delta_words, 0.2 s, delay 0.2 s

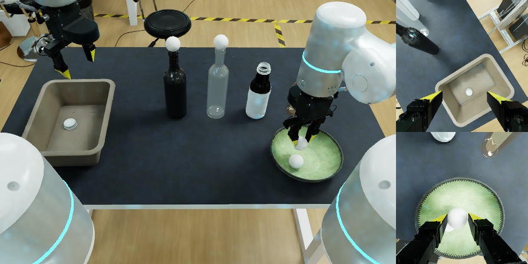R 298 721 594, -1 100 -1, 94 1 34, 39. L -304 537 686, 0 100 0, -50 0 -87, 81. Camera 789, 1 75 66, 100 -1 0

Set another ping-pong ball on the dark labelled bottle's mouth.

R right 1 up 13 away 5 tipaway 0 close 6 L right 0 tipaway 0 open 1
